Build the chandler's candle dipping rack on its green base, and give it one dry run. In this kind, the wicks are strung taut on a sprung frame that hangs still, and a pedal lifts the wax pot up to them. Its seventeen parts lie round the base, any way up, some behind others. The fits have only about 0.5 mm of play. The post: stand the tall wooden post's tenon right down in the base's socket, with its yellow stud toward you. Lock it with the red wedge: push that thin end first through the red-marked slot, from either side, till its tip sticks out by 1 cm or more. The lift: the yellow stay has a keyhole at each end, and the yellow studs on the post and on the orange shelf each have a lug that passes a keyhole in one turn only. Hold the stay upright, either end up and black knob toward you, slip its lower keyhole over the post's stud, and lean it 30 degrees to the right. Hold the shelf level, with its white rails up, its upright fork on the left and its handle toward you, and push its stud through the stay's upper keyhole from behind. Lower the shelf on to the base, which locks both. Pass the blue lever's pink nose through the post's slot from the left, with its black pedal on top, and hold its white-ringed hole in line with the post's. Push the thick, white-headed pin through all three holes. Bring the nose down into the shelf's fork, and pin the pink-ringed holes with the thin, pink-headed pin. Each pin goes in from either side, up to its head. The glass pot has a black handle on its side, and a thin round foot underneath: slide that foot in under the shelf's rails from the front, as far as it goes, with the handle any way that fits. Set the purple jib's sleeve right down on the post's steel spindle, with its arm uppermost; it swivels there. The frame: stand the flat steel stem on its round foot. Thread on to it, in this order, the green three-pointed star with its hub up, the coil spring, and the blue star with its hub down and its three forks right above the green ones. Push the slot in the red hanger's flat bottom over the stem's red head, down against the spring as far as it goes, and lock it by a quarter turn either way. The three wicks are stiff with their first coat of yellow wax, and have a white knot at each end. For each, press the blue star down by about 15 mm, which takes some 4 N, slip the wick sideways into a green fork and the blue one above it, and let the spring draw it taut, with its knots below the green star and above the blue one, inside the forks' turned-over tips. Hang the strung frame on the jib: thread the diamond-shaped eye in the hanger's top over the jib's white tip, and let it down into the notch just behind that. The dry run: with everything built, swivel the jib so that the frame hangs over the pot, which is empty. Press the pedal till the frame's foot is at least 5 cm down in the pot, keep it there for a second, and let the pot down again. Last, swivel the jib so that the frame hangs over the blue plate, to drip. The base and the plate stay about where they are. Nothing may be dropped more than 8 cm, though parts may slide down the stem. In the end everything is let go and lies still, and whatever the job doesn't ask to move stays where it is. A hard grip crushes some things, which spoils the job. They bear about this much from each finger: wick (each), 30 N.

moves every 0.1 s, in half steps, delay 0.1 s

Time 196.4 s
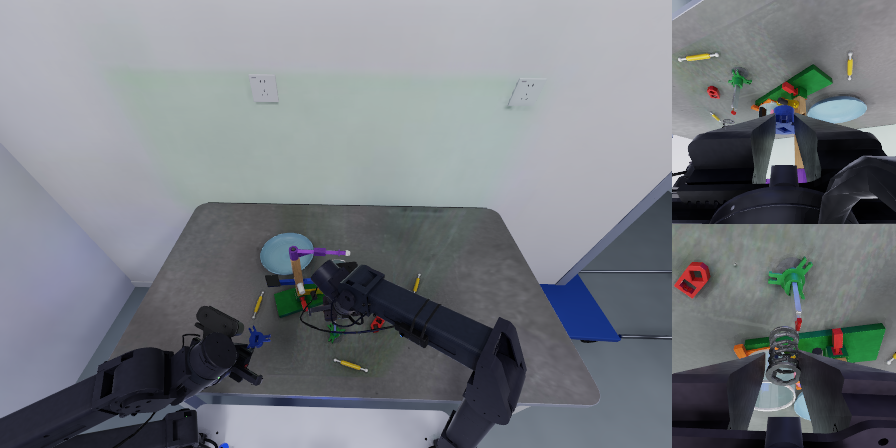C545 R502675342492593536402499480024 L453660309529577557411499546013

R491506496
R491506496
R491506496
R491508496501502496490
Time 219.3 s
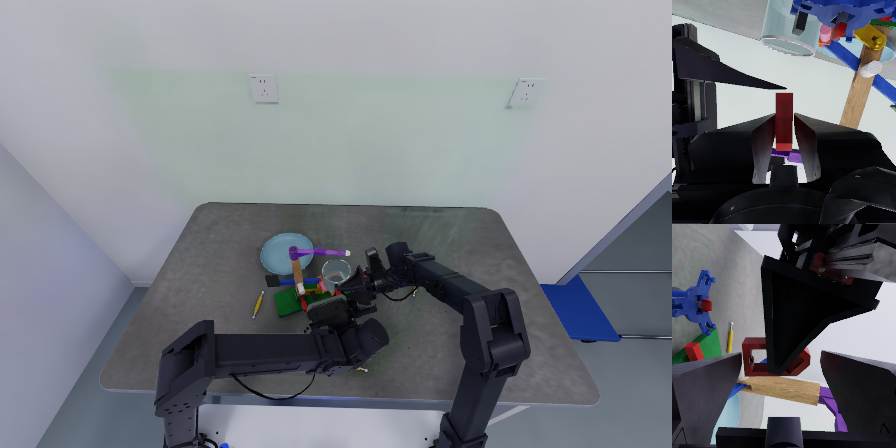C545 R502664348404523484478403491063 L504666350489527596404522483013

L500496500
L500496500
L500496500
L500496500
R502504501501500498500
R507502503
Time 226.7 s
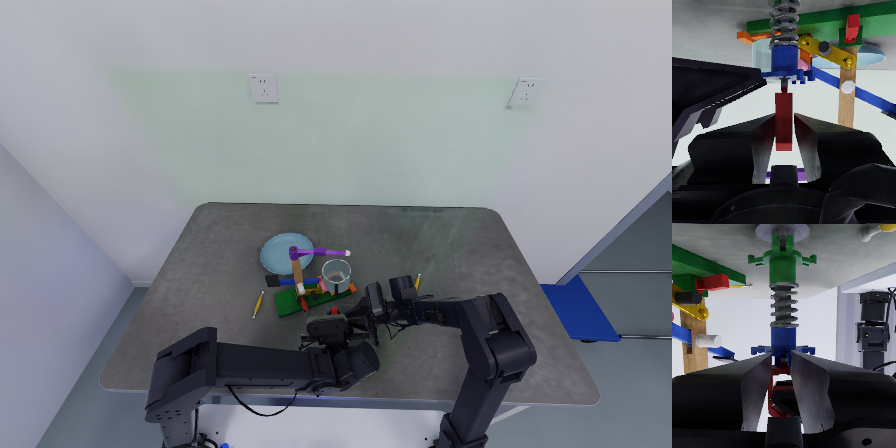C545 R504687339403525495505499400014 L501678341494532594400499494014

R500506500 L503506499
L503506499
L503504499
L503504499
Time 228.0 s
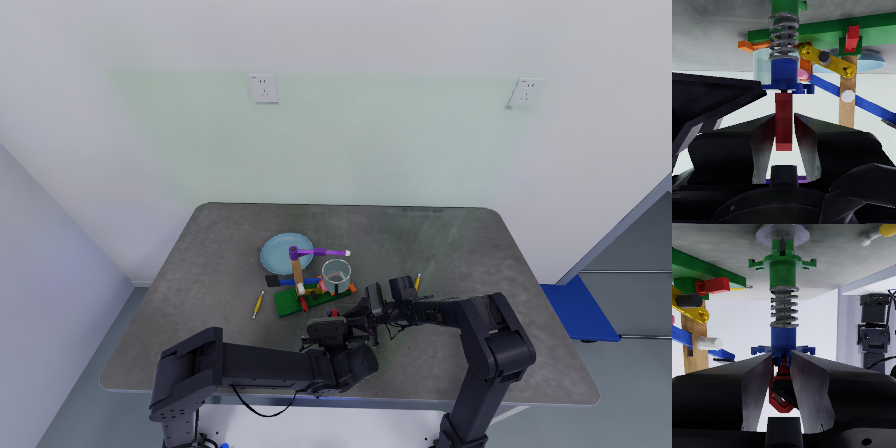C545 R504687339403525496504499400014 L501681341495533594400499495014

L500506500
L500506500
L498506499
L498506499
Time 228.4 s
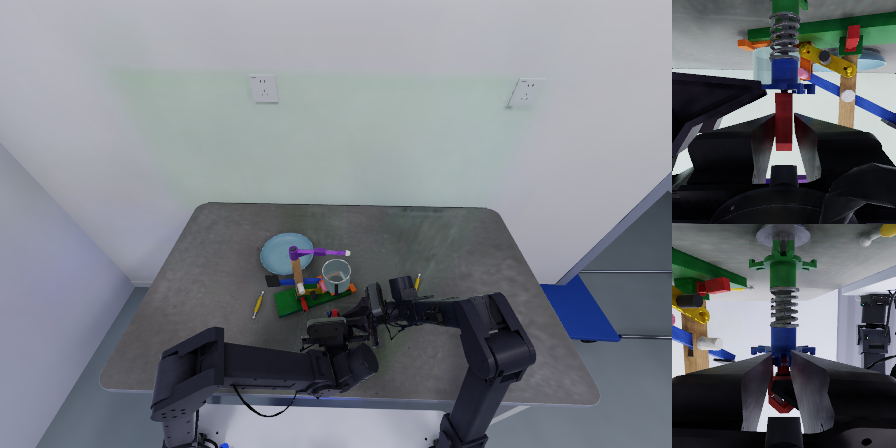C545 R504687339403526496504499400014 L501681341495532594400499495014

L500506500
L500506500
L498504499
L498504499
L498504499
L500504500
hold
L501502498500518500490
L503502497500536500490
L510500497499546502490
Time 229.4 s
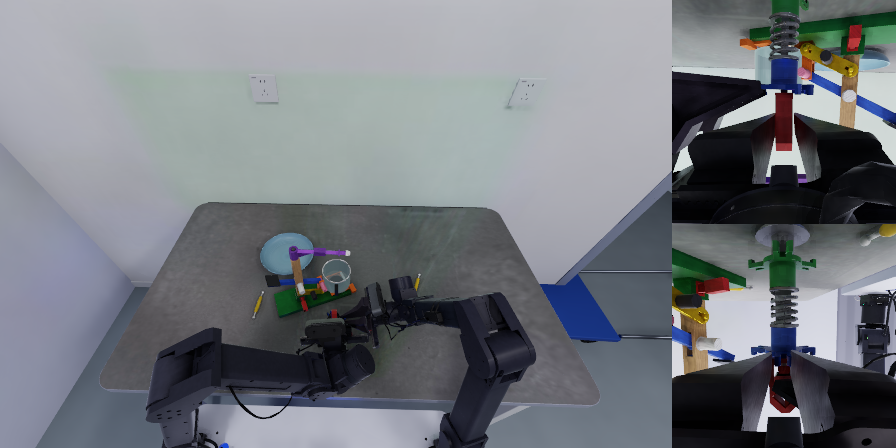C545 R504687339403526495504499400014 L501681341500532595400501500013

L511500498500548506490
L509500499502548507490
L510500497502550505490
L510500495502550505490
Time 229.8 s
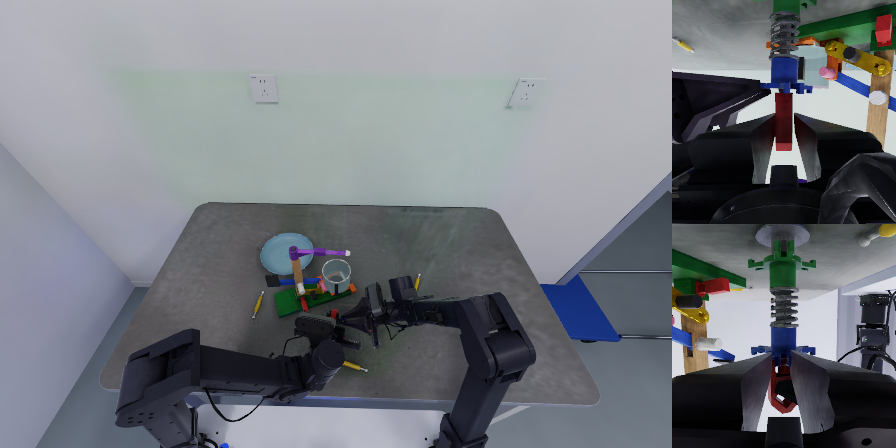C545 R504687339403526496504499400014 L501681341527532591404501528014

L508502495500548504490
L508502495500546504490
L507502494500546504490
L507504494500548504490
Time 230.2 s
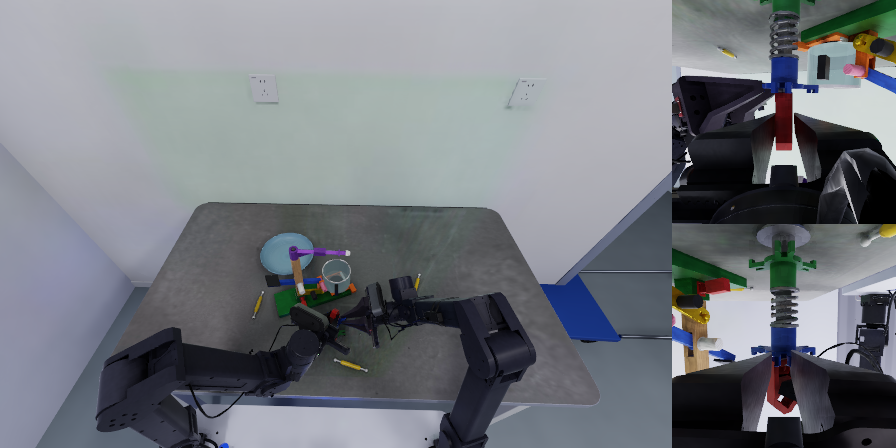C545 R504687339403526496504499400014 L501681340552532579416500555014

L505504491501548503490
L505504491503548503490
L504504491502546505490
L503504493502544505490
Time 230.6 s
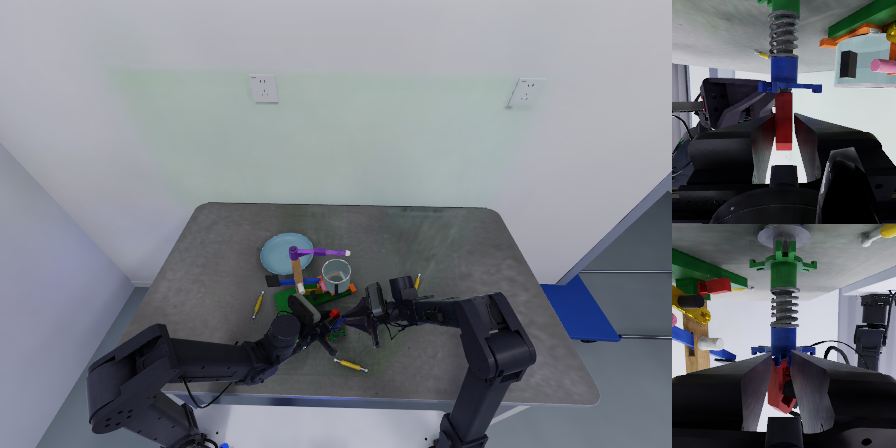C545 R504687339403526496504499400014 L501681340573531561436500577014

L500504494502544505490
L500504494500544504490
L500504494500544504490
L502504494503544503490
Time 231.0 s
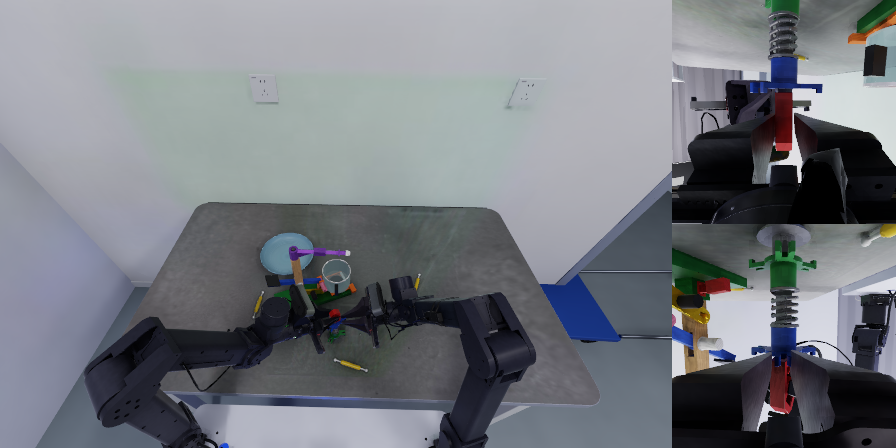C545 R504687339403526496504499400014 L501681339587532537461500592014

L500504494503544503490
L500504496503542503490
L500504496503542503490
L500506496501526503490
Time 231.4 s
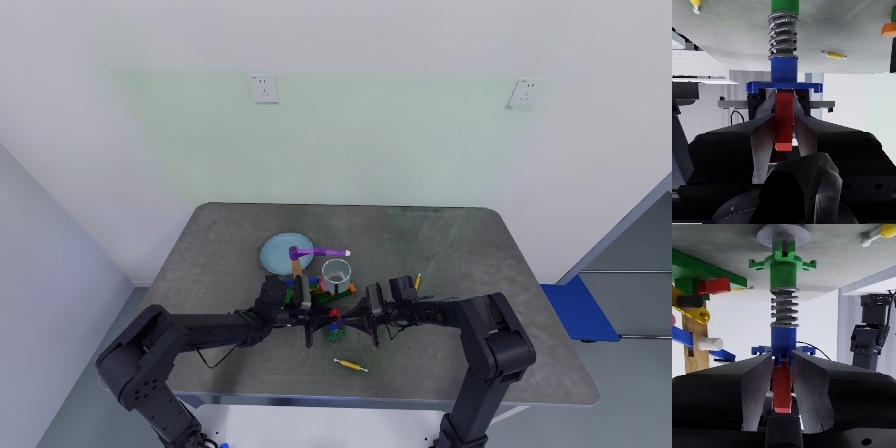C545 R504687339403526496504499400014 L501681339594531510489500599014

L499506497503510503490
L502504501
L501504503
L501504503
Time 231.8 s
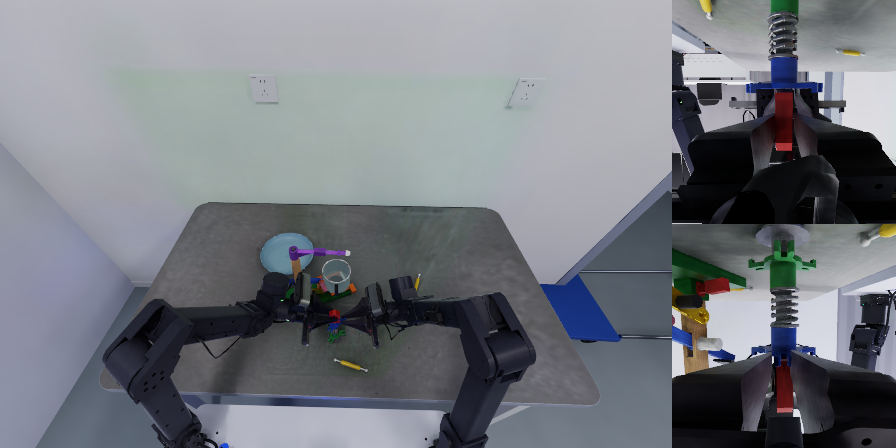C545 R504687339403526496504499400014 L501681338595531502498499600014

L501504503
L501504503
L501504503
L499500502499498502514
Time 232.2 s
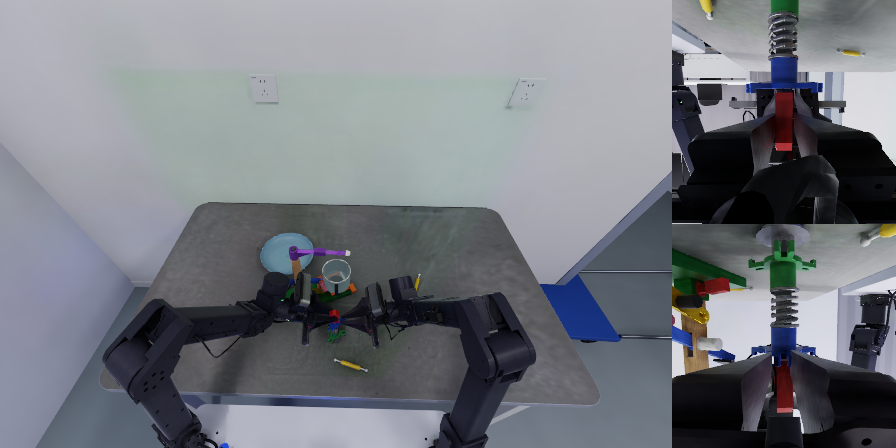C545 R504687339403526496504499400014 L501681338595532502498499600014

L497498501500500500512
L497496501500500500510
L500486506506500496500
L497482507506500496500
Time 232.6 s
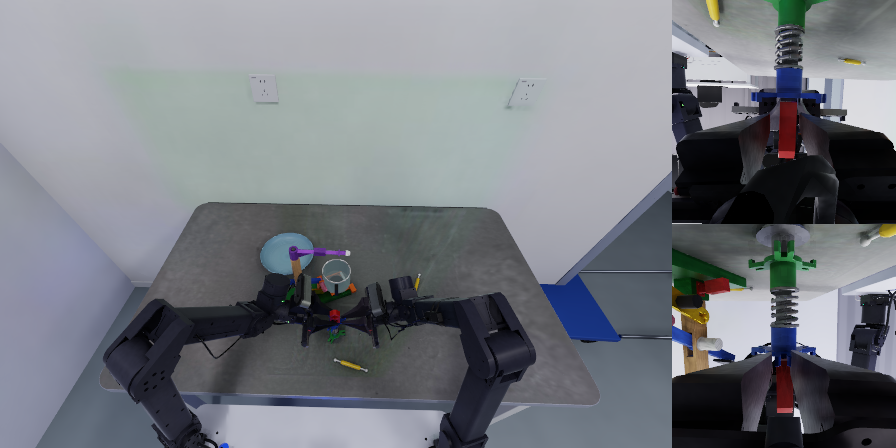C545 R504687339403526496504499400014 L500683337594534501498502600024

L493480508507500494500
L466472504506500496500
L443464504506500496500
L430472499502496501500
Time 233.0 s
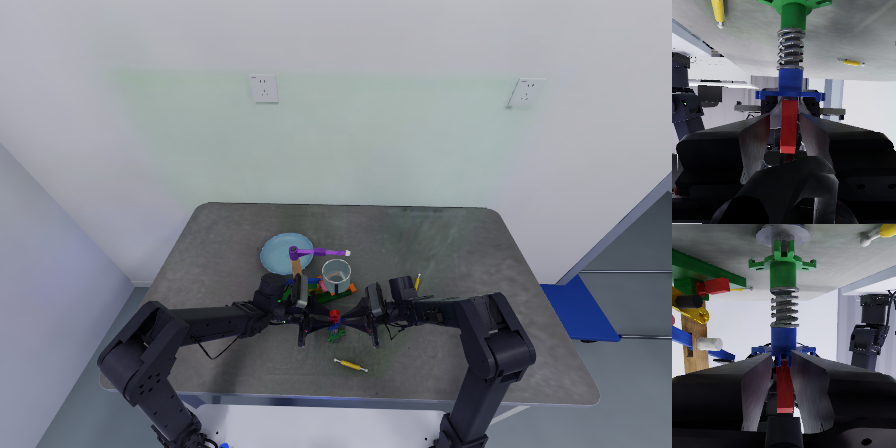C545 R504687339403526496504499400014 L496682337594534501498502600024

L429488490499494504500
L427498483495492509500
L428498481495492509500
L428498486494488511508
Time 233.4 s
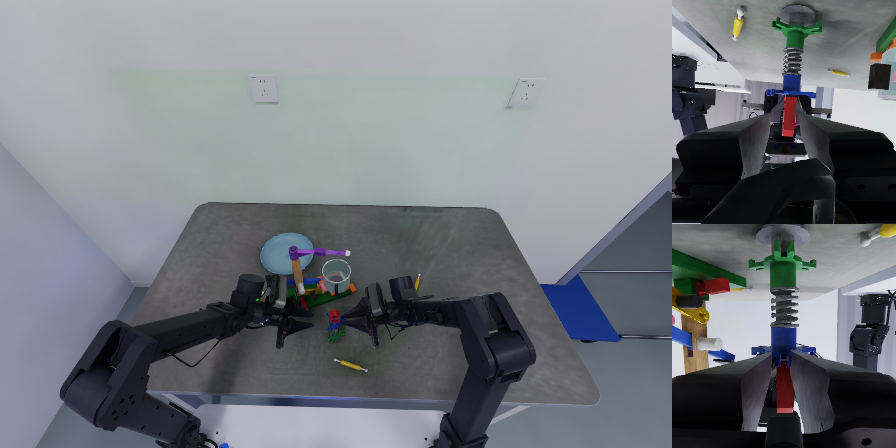C545 R504687339403526496504499400014 L482681335592539505492507599024

L427502489492486514508
L426504493490484515505
L424508497488484519500
L423510499488482521500
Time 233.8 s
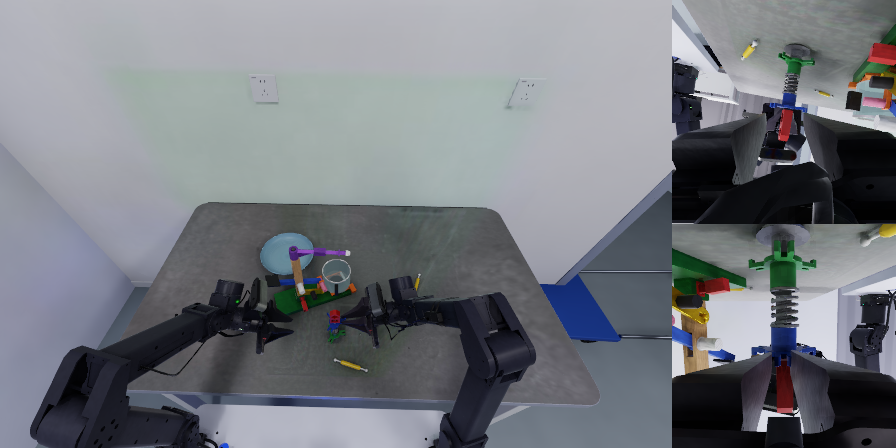C545 R504687339403526496504499400014 L468683332587549509481516597031

L425510499488482521500
L424510503487480523500
L423510505486480525500
L424512510486478527500
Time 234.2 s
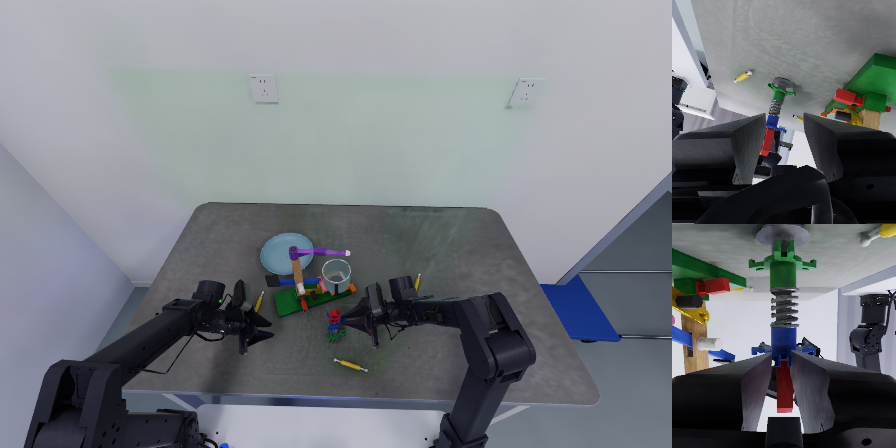C545 R504687339403526496504499400014 L455686331578562512466524591031

L426514510483476528500
L432516517480476529500
L435516518480476529500
L440516522480474529500
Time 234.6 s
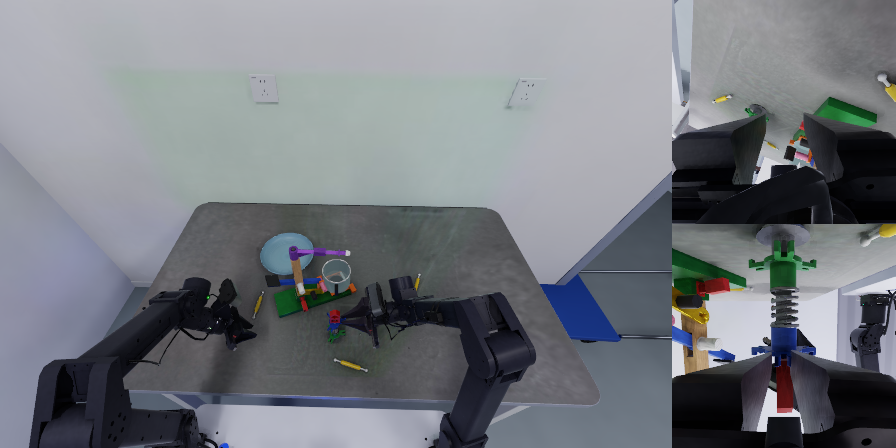C545 R504687339403526496504499400014 L442690332563576512450529581031

L443516526480472529500
L451516533481472527500
L457516535481472527500
L464514540480472529500
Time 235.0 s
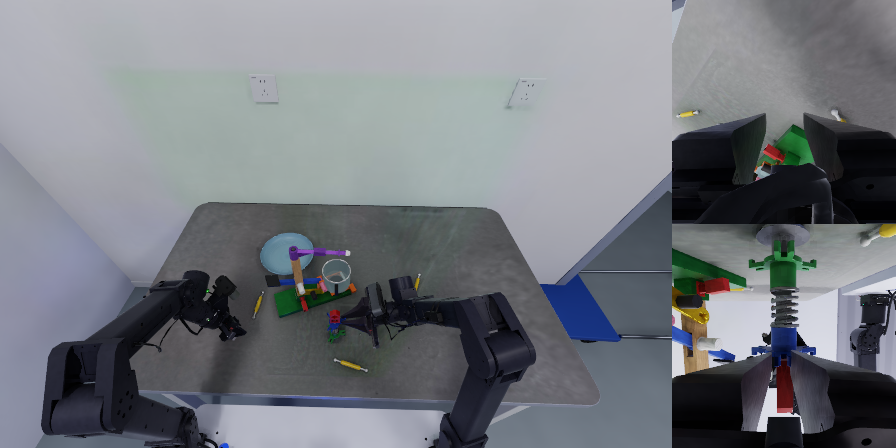C545 R504687339403526496504499400014 L433694335547588508433530567031

L467514541480470529500
L475514544480470529500
L479514545480470529500
L487514551480470529500
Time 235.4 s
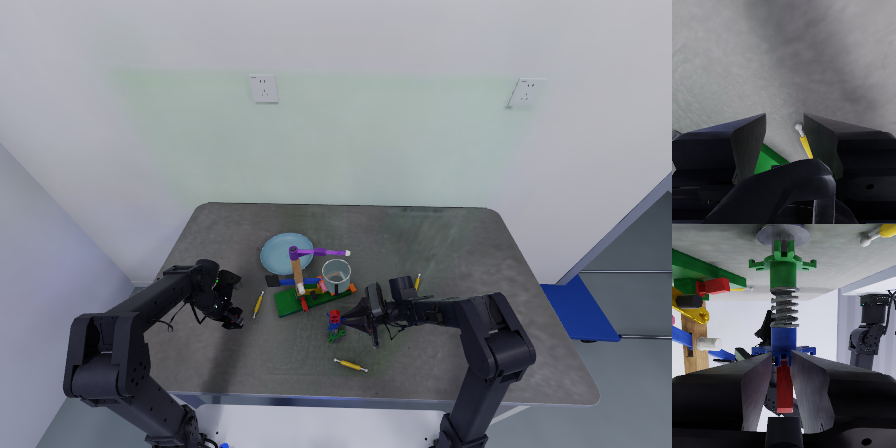C545 R504687339403526496504499400014 L428698342529596499418525551031

L492514555480470529500
L500516558480470529500
L506514558480470529500
L513512556482472525500
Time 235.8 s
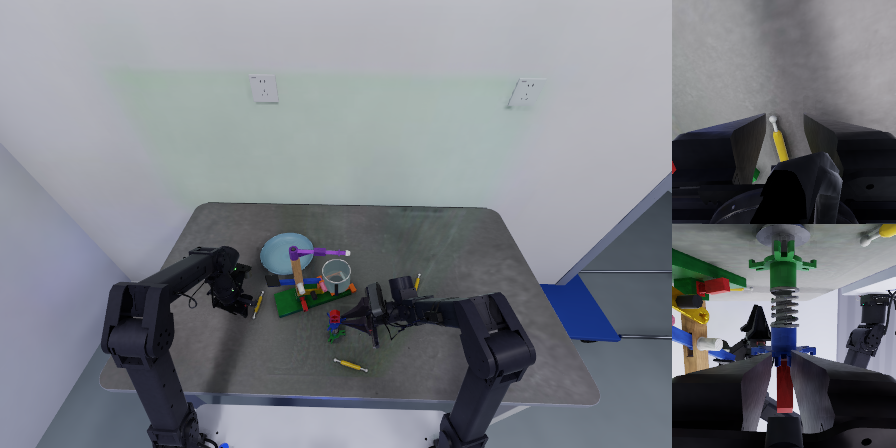C545 R504687339403526496504499400014 L429702352512599488407516534031

L518508549485476522500
L515506540489482517500
L513502533492486514500
L511500528496488511500
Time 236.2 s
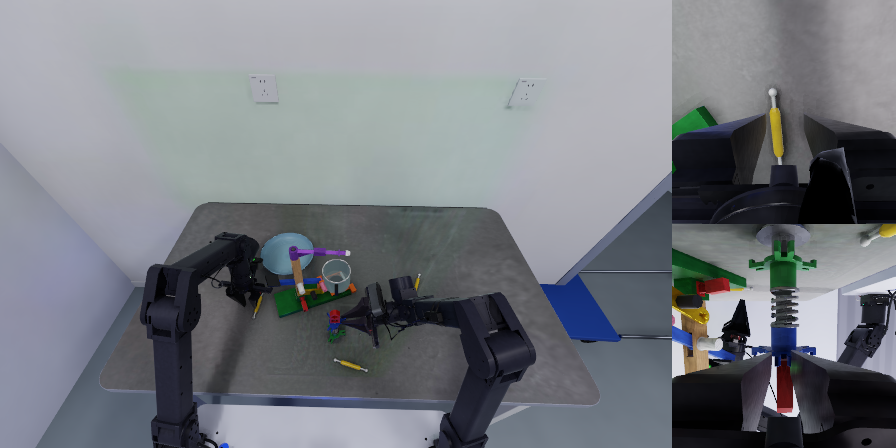C545 R504687339403526496504499400014 L433704360502598478403507521031

L509500523497490507500
L507498520498492506500
L504498519500494506500
L506498517500496506500
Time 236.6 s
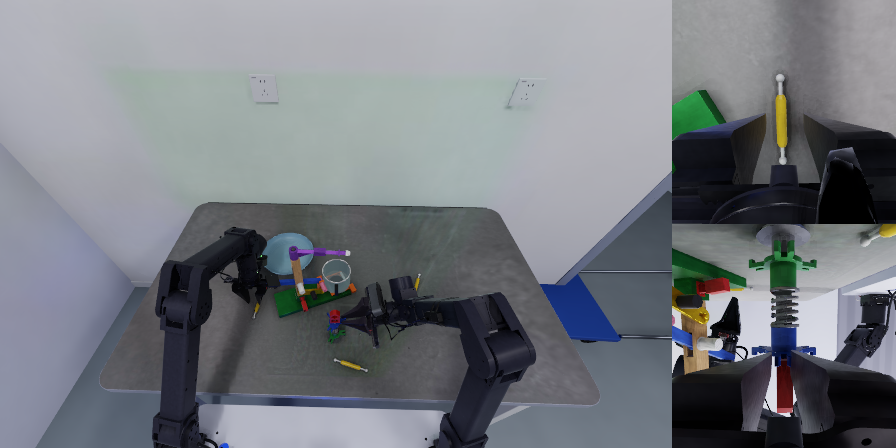C545 R504687339403526496504499400014 L436705363499597474401504516031

L506500519500496506500
L506500519500494506500
L501498513500496504500
L496496509
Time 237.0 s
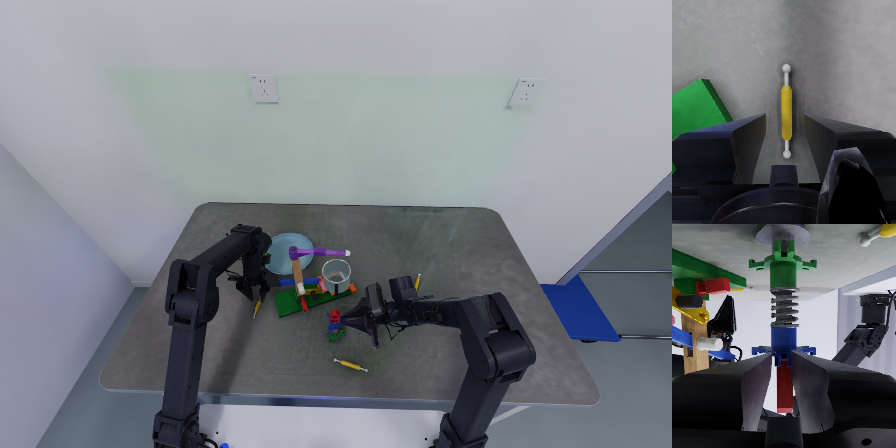C545 R504687339403526496504499400014 L437706365497596472401501515031

L495496509
L495498509
L495498509
L495498509
L497498507
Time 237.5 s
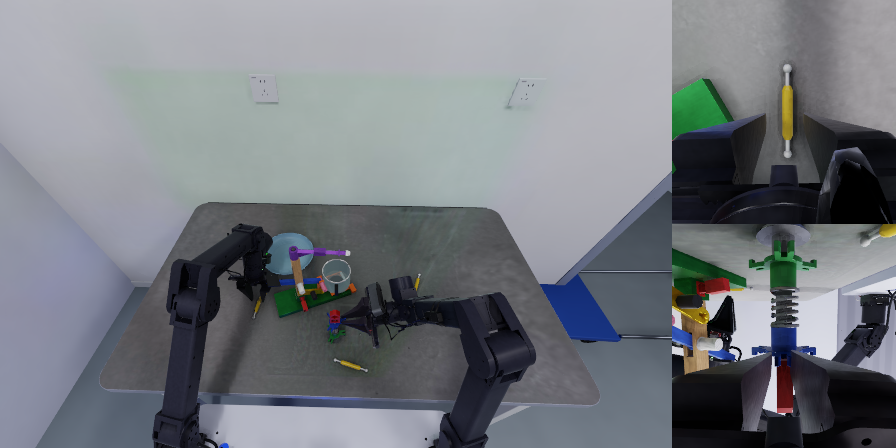C545 R504687339403526496504499400014 L438706365497596472401501514031

L498498506
L499498504
L500498504
hold
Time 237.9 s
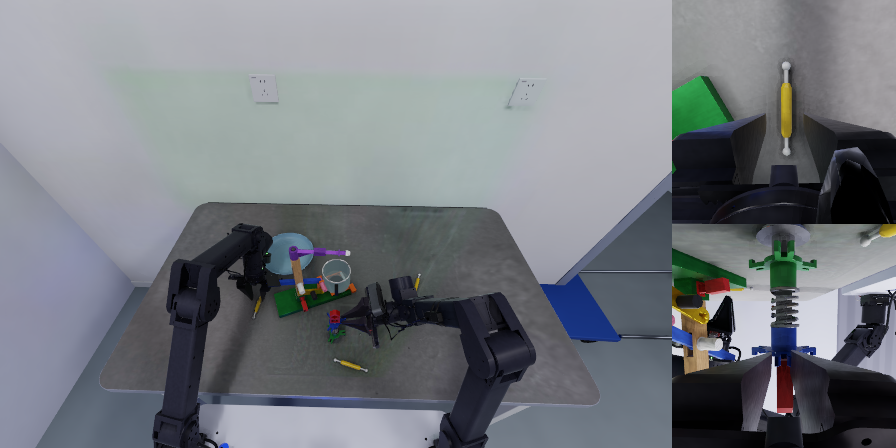C545 R504687339403526496504499400014 L437705366496596473401500514031

hold
hold
hold
L500514496
L498526493
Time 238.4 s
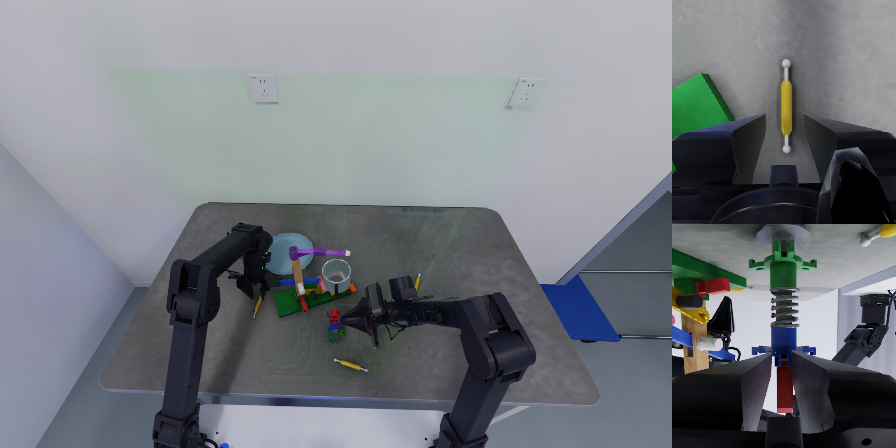C545 R504687339403526496504499400014 L437706366496596473401500514031

L498526493
L501518498
L501514498
L500508500
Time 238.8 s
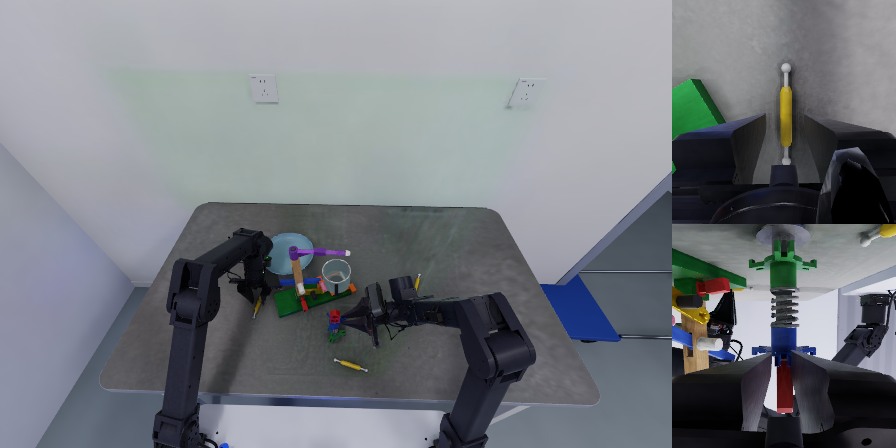C545 R504687339403526496504499400014 L437710365496596473401500514031

hold
L499500502502500501475
L500500500502500501475
L500500500500500500485
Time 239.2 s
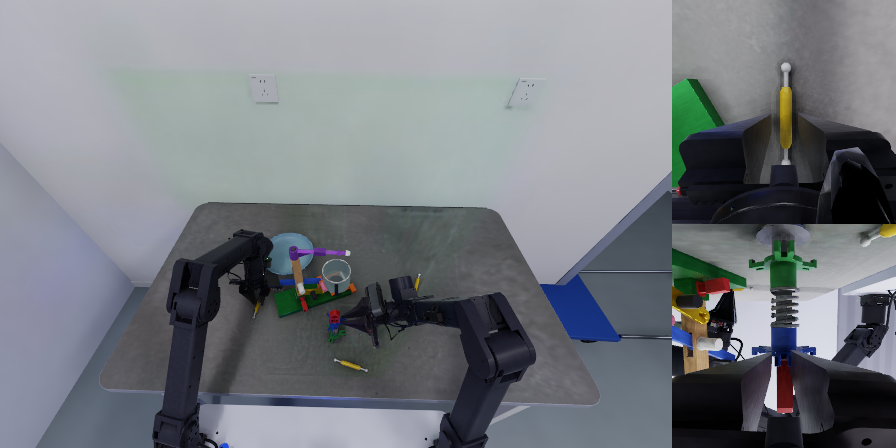C545 R504687339403526496504499400014 L437711365496596473401500514016

hold
hold
hold
L501500498500500500504
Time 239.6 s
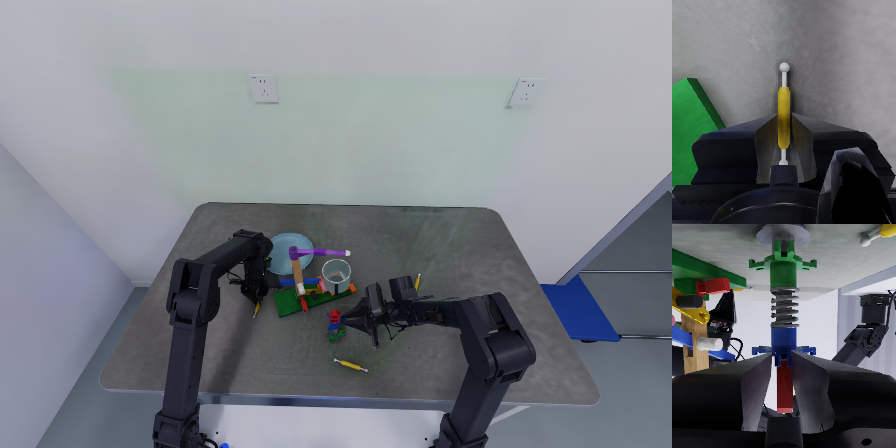C545 R504687339403526496504499400014 L437711365496596473401500514010

hold
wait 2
L500484500
L500470500
L500474500
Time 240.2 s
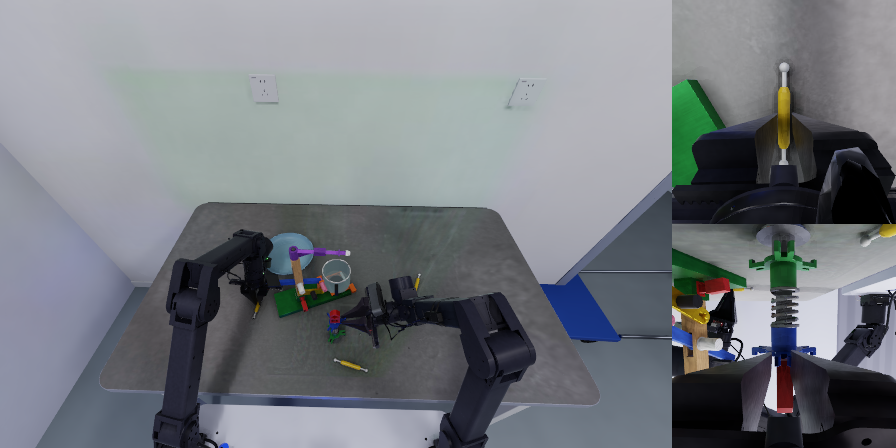C545 R504687339403526496504499400014 L437710365496596473401500514010

L500488500
hold
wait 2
L485492477508502497500
L469486456517502494500
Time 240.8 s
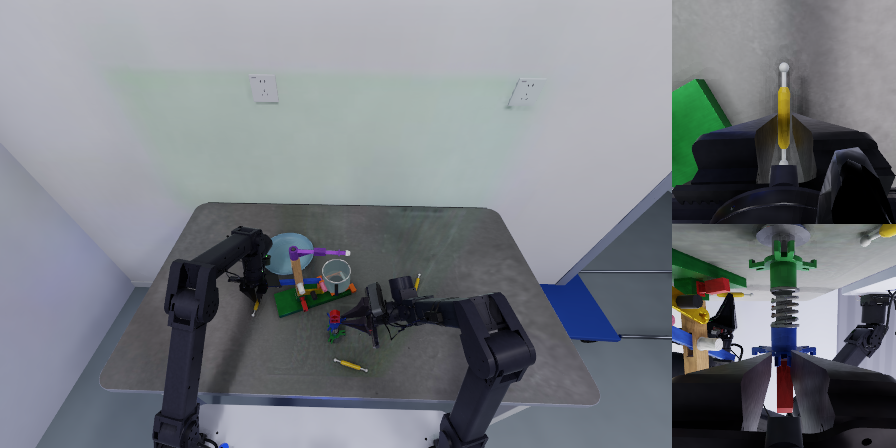C545 R504687339403526496504499400014 L437707364496596474401500514010

L462478454524504492500
L462480460530506490500
L472484455534508489500
L482482451538510489500
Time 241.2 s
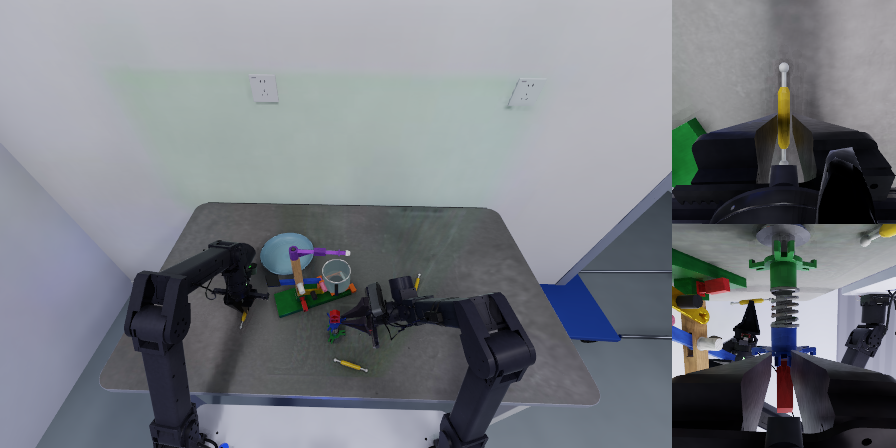C545 R504687339403526496504499400014 L430704354499599484401501515010

L494478455542510486500
L503478458544512485490
L512480462544512485490
L518480464546510485504
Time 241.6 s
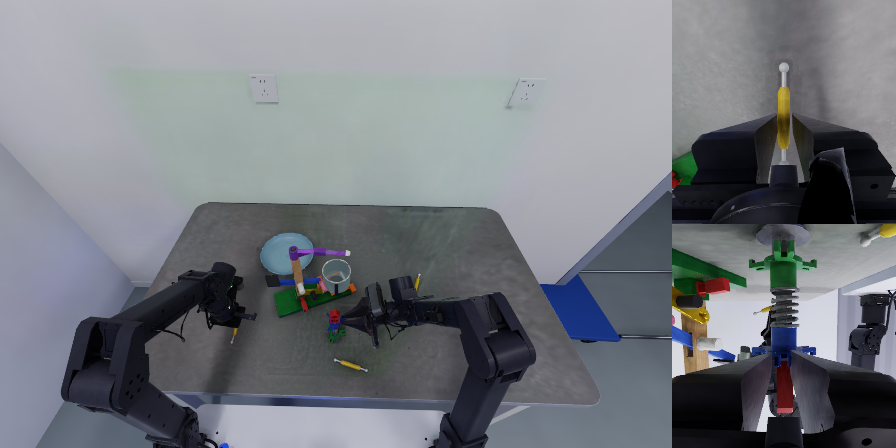C545 R504687339403526496504499400014 L427700340507599509402505521010

L529482468546510485500
L536480473546510485500
L547482477546510485490
L553480479547510484490
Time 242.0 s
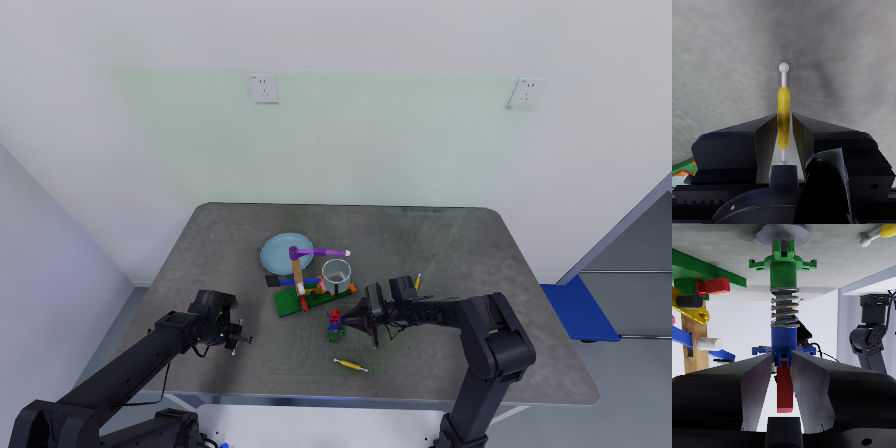C545 R504687339403526496504499400014 L430699332515594531404506528010

L561482485545508483504
L564482488544506485500
L569482494542504484500
L569480498542502484490
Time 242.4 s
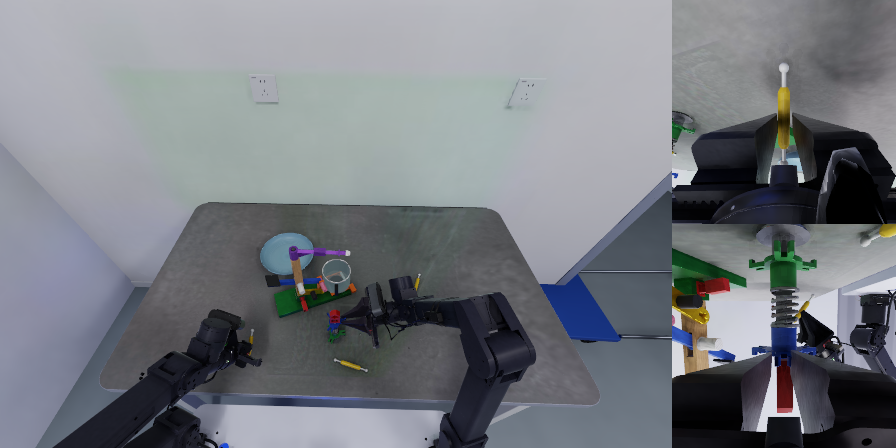C545 R504687339403526496504499400014 L441698325526582551407506537010

L571480504540500485490
L572480508538498484504
L573478511537498482500
L575478511537498482500
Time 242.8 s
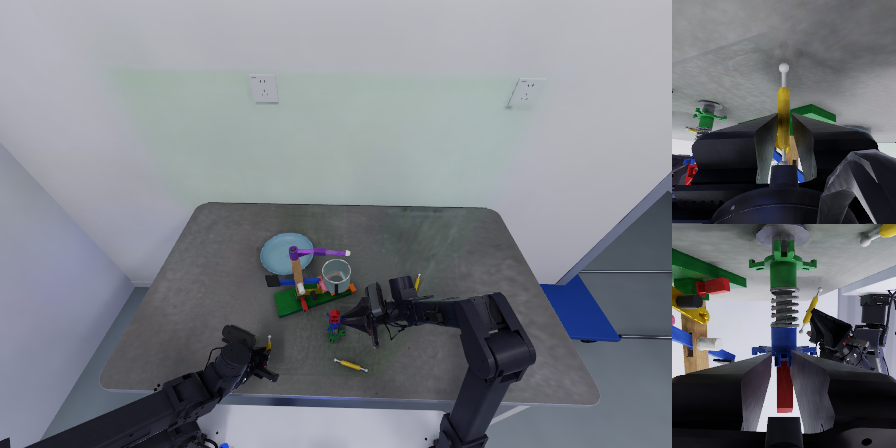C545 R504687339403526496504499400014 L456699323534566567410502543010

L579476513535500481490
L579474513533500480490
R500504500 L580474515531500480504
R500510500 L578476515529500481500
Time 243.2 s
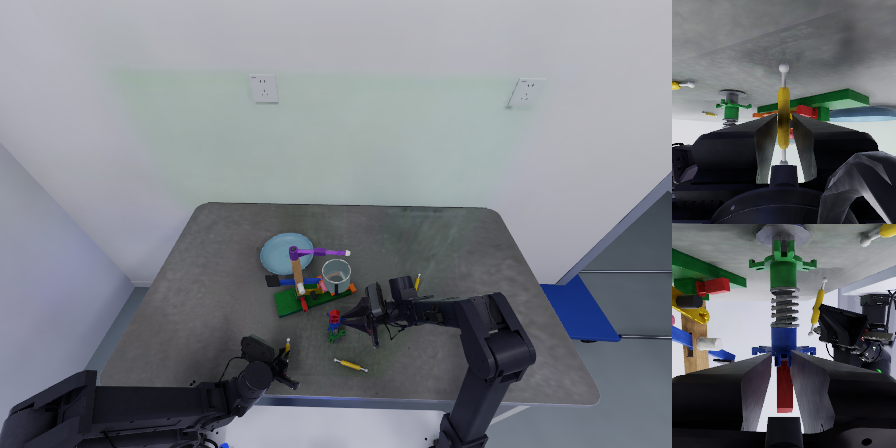C545 R504687339403526496504499400014 L469700323539553576411499546010

R500514500 L579476517527500480500
R500516500 L576478518524500481490
R503510499 L548478514518498487490
R503508499 L539480510515498489504
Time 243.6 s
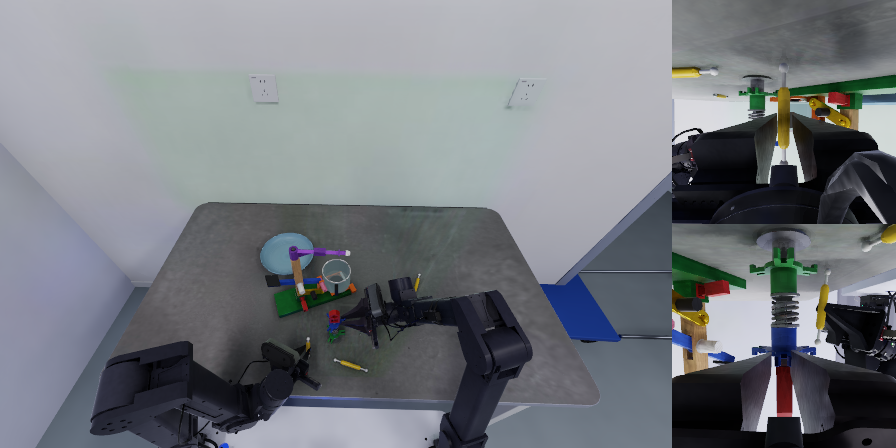C545 R503689339403525495505499400014 L483700325543540581412499547010

R503508499 L537488510514500492500
R503508499 L540490507514502492500
R503508499 L529486507511500493490
R503508499 L522488509508498495490
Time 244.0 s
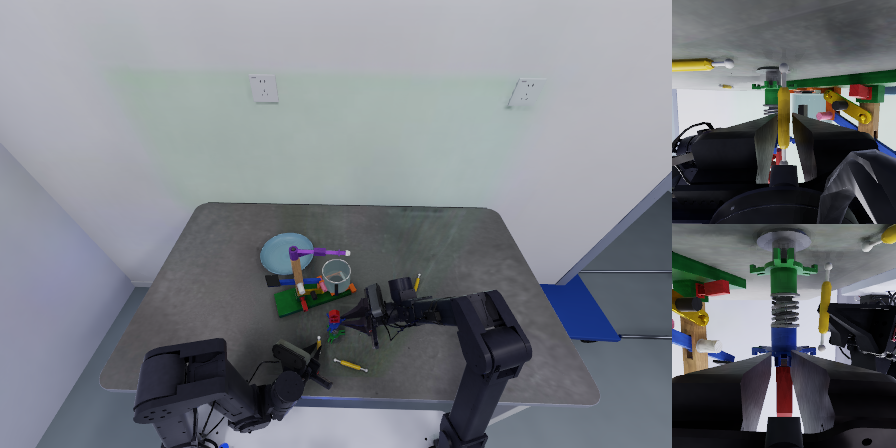C545 R503689339403524495505499400014 L490699326545534583412499548010

R503508499 L517490511506498496504
R502508501 L515492510506500496500
R502506501 L513492511506500496500
R502506501 L513492511504500495490
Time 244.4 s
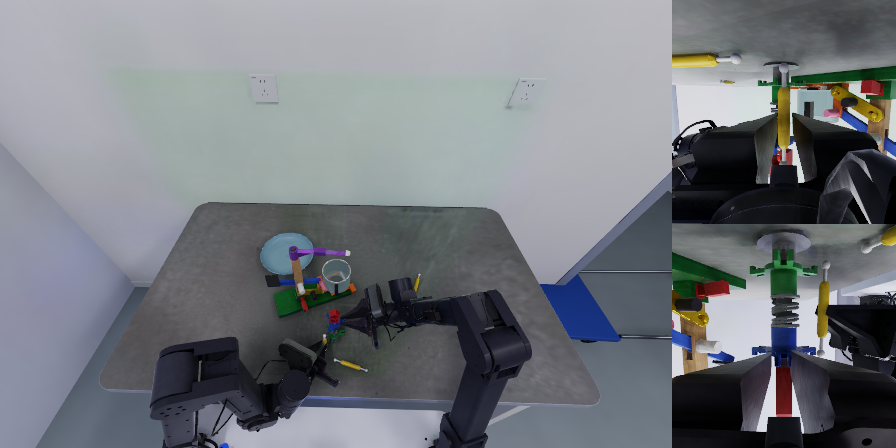C545 R503689339403524495505500400014 L493699328545531584412498548010

R502506501 L514492509504502495490
R502506501 L514492508504502495504
R502506501 L509492504
R502506501 L504492501
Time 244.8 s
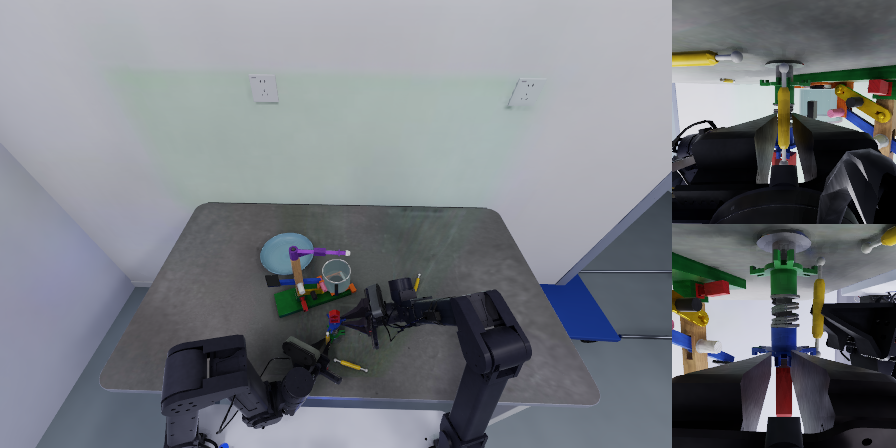C545 R503689339403524495505500400014 L496699330545529584412498548010

R502506501 L500494500503500497490
R502506501 L502494501
R502506501 L500492500501500496504
R502506501 L500492500
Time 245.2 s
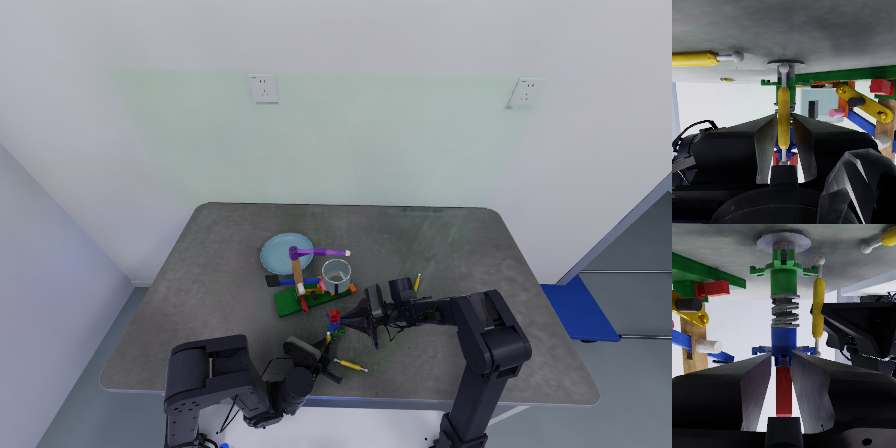C545 R504689339403524495505500400014 L496699330545529584412498548010

R502506501 L500494500
R502506501 L500496500501500498490
R502506501
R502506501 L500498500500500500504
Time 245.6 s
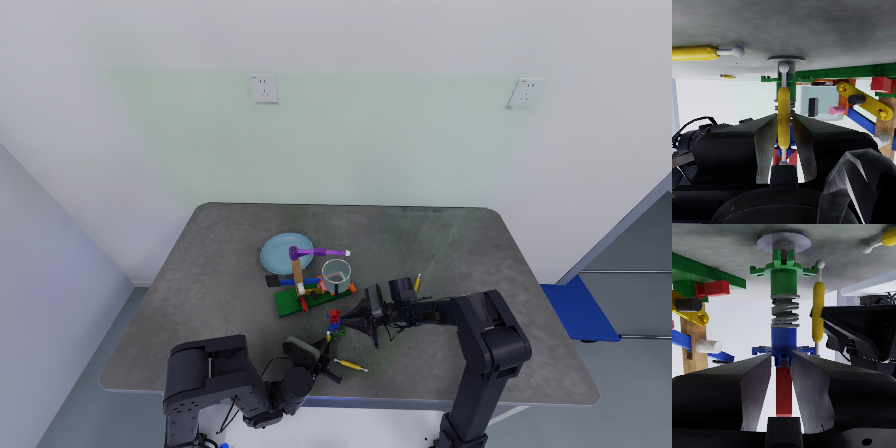C545 R504689339403524495505500400014 L496698330546528585412499548010

R502506501
R502506501
R502506501 L500502500499500502490
R502506501
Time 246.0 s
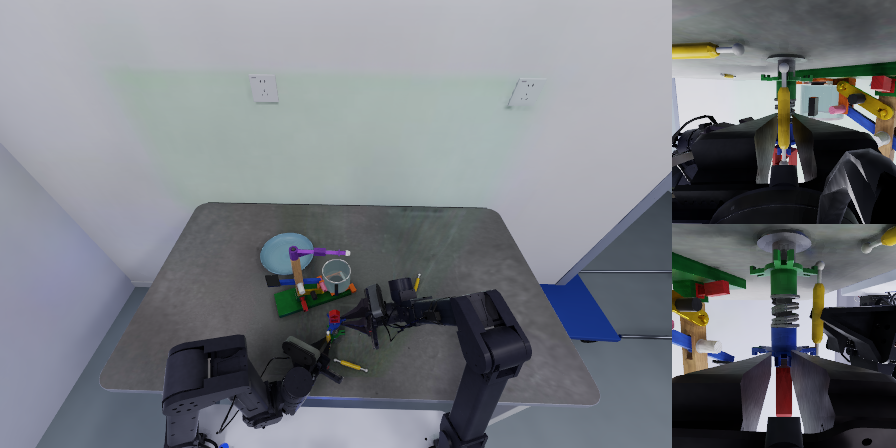C545 R504689339403524495505500400014 L496698330546528585412499548010

R502506501 L500502500500500500504
R502506501
R502506501
R502506501 L500500500500500500490
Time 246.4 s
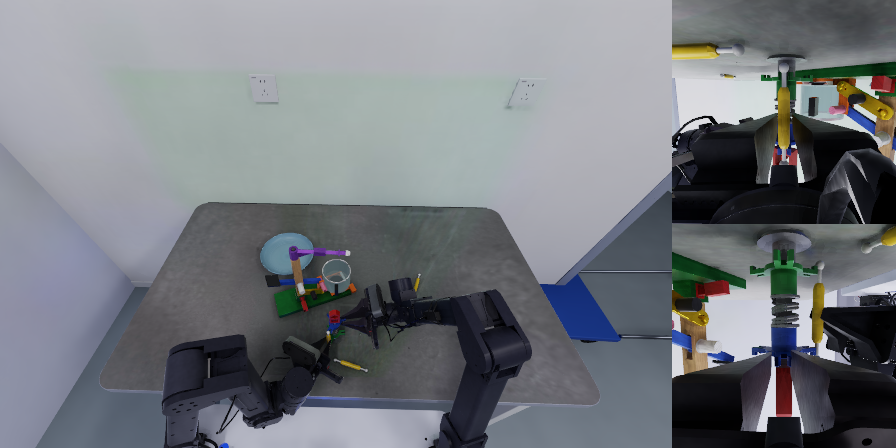C545 R504689339403524495505500400014 L496698330546528585412499548010

R502506501
R502506501 L501500503502500501504
R502506501 L504500506
R502506501 L505500508
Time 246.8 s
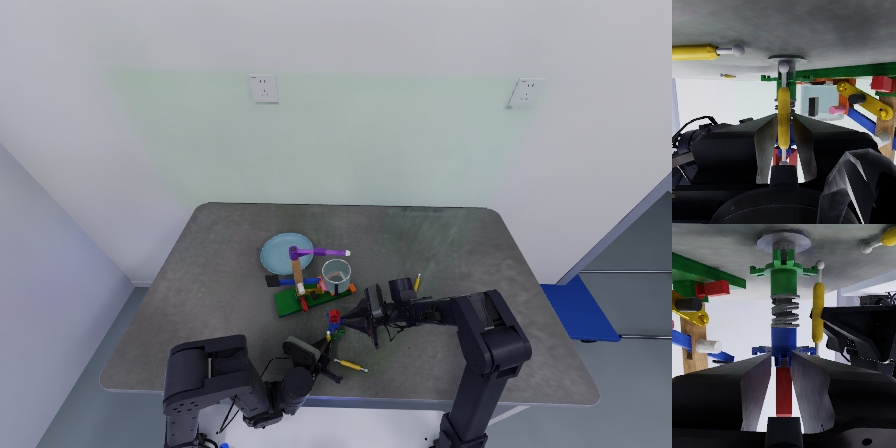C545 R504689339403524495505500400014 L496698330546528585412499548010

R502506501 L505500510500500500490
R502506501 L505500508
R502506501 L507500509501502503504
R502506501 L507502505
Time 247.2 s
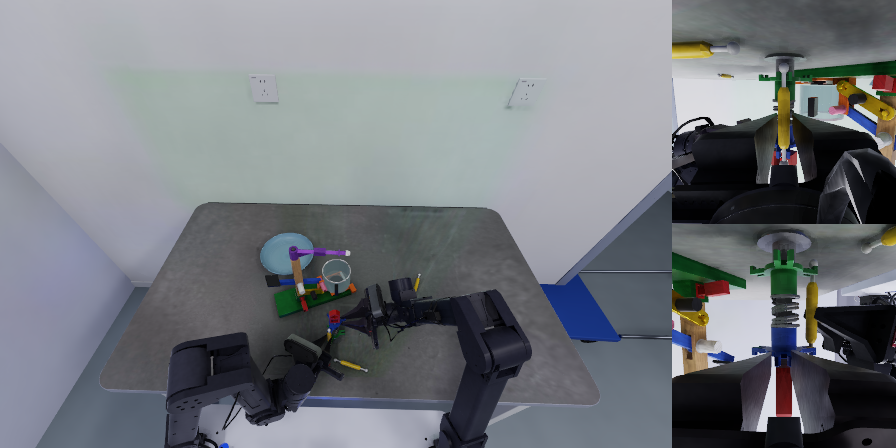C545 R504689339403524495505500400014 L497698332545527585412498547010

R502506501 L506500502
R500506500 L504500500500502500490
R502506501
R502506501 L503498499500502500504
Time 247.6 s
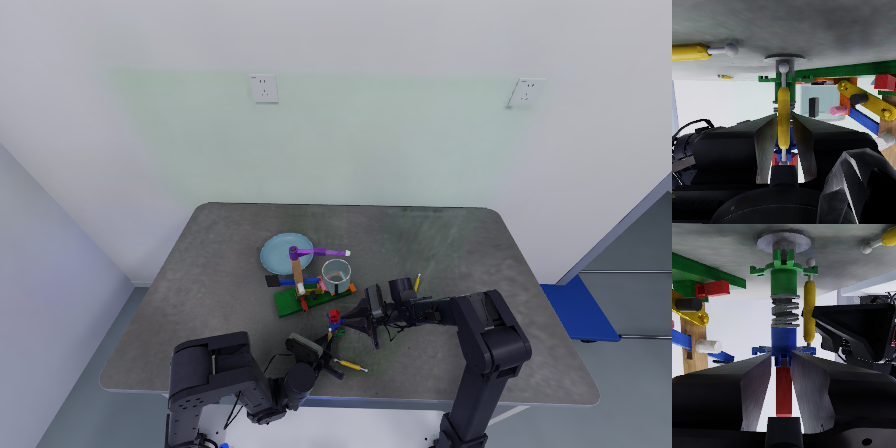C545 R504689339403524495505500400014 L497699332545528585412497547010

R502506501
R502506501
R500506500 L503500499500500500490
R502506501 L503500503500500500504
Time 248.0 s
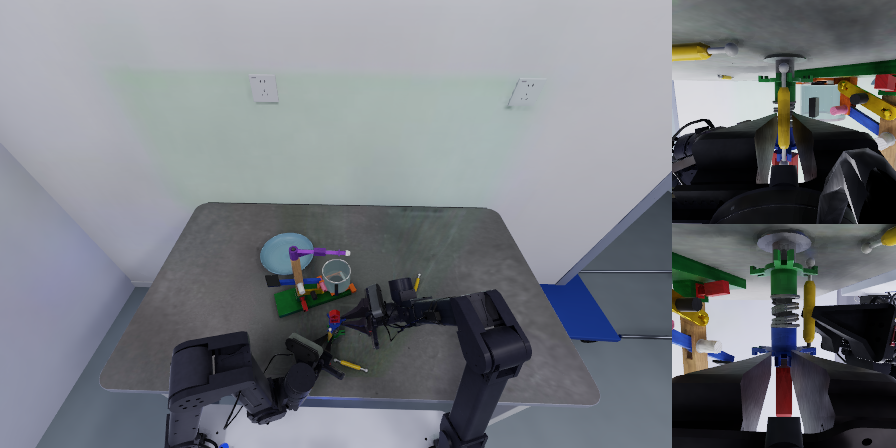C545 R504689339403524495505500400014 L497699332545528585412497547010

R502506501 L506498507
R500506500 L507500509
R500506500 L505502508
R500506500 L504502506498502499490
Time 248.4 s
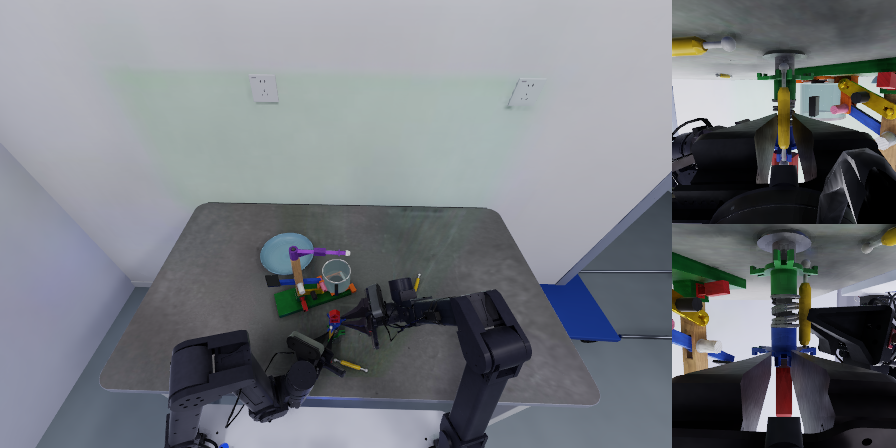C545 R504689339403524495505500400014 L498698333545527585412497547010

R500506500 L506502502498502499504
R500506500 L504502500
R501506498 L504502500
R501506498 L504502500
